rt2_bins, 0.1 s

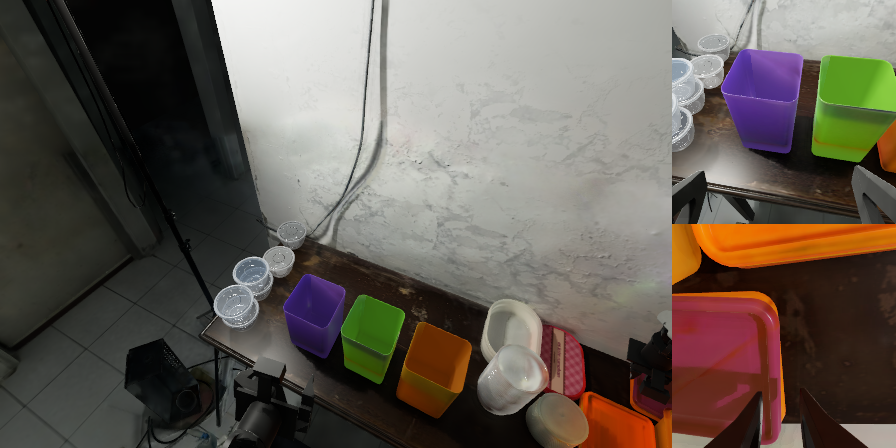R 482 -696 53, -9 -13 -99, 59 79 -16, 23. L 395 148 282, 86 -25 -44, -29 -96 -1, 88. Base. Camera 156 60 901, 71 0 -70, 0 -100 0

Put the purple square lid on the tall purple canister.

0 128 128 126 128 128 128 188 128 128 128 128 128 128 0 128 128 128
